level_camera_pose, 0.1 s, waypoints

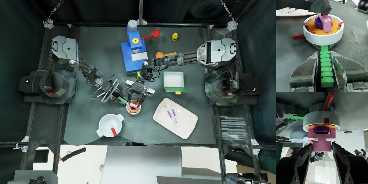R -11 900 189, -31 56 -77, 93 0 -38, 38. L -66 964 219, 81 25 -53, -55 0 -84, 16. Camera 983, 1 96 27, 100 -1 0
R497725297469556423593500462038 L484741305581525447445500416016

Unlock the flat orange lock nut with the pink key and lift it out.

R497725298499557418600500499000 L486741306575524439437501423000
